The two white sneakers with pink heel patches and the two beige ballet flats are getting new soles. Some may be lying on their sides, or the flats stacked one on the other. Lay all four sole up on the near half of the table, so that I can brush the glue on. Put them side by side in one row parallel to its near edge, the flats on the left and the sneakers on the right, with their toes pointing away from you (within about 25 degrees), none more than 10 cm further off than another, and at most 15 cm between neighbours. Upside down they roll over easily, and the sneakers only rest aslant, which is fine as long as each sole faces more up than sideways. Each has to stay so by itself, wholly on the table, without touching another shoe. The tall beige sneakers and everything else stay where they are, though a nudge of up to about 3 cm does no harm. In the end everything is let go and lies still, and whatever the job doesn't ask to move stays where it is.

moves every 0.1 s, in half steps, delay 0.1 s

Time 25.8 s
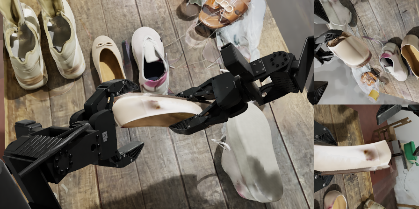C566 R510686326414548480484512598045e628615294 L498662319550568553487445582102e423592216

R497492501556476528490 L513452500469452484500
R498492508556478528490e510554507 L513460500469452484500
R496488507557478531490e503556511 L513478500467450483500
R495488509557478531490 L513488500466450483500
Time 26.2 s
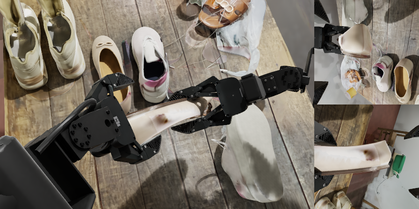C566 R509684327409537482469466589045e631624295 L501654318541575552451470582102e434581216

R496490507558476529490 L511506499466450483500
R494490506558474529490 L510514501466448483500
R493490508558476529490 L509524499464448482500
R493490508558476529490 L508528501466448483500
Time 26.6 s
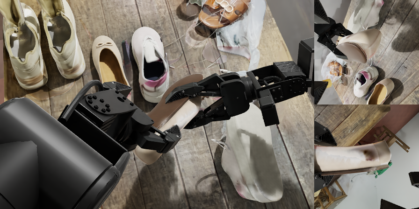C566 R509681328406525479467425558045e627633299 L504655317533583545421498561102e446574221

R491486508558476529490 L506526500469454484500
R489482509557476531490 L504524499471460485500
R489482509552478529490 L500518500478472489500
R489480509546480527490 L499514502487482494500
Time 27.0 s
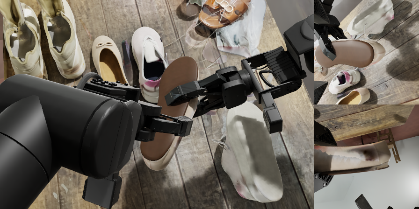C566 R509679329406517471478404515045e619640303 L506659316530588537407518533102e454571227

R490482505533486521490 L500508500492490498500
R491486501521492513490 Le482510509
R496494501510496507490 Le479510508
R496496499 L506500500
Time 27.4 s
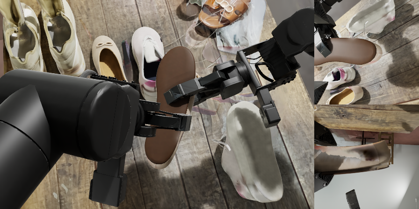C566 R508677330407513466489401491045e615643305 L505661316529589535405520526102e455572229

R496500499 L504500499
R497500497
R497498497
R497498497
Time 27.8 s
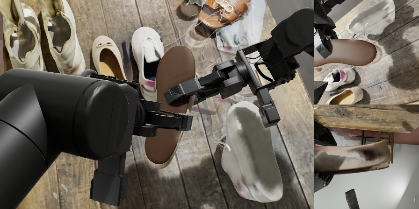C566 R507676330407513465490401491045e615643305 L505661316529589535406521526102e454572230

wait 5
L506512506502500501500
L513526511503500503500
L524556518505502506500
L531578527505502506500e500524554
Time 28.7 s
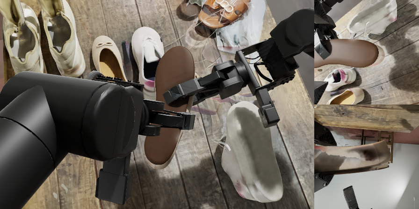C566 R507676330407512465490401491045e615643305 L507664319528588537405520526102e454573232

L528584524e490534564
L527574521
L518554516
L512540510
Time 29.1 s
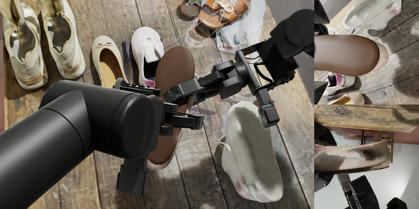C566 R507676330407512465490401491045e615643305 L512678324527589538405518526102e454578242

L505518506500500500460e481520519
L502506501500500500460e474520511
L503498499499500497460
L503500499500502500460
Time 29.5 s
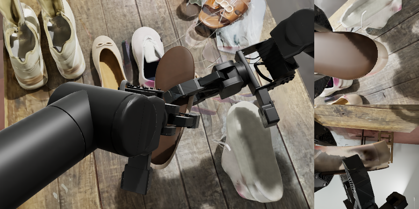C566 R507676330407512465490401491045e615643305 L513682325527589538405517526080e452581246

L504498499501502498460
L504498499501502498460
L504498499501500498460
L504500499
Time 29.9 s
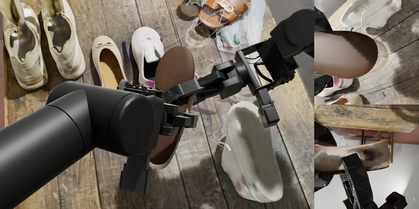C566 R507676330407512465490401491045e615643305 L513682325527589538405517526074e452582246

L504500499
L504498499
hold
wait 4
R502500501500500500533
